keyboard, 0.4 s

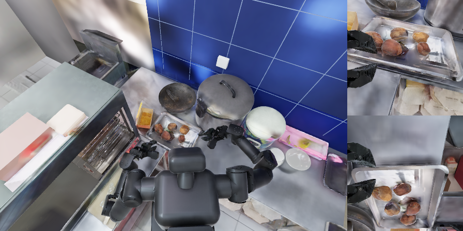R 189 1311 648, -51 82 27, -70 -57 43, 27. L -168 1315 586, 40 72 57, -17 66 -73, 24. Camera 1419, -2 84 55, 100 2 0

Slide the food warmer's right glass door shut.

R> d9 r43 s29 L> a55 r52 s48 i10 q27 l13 z2
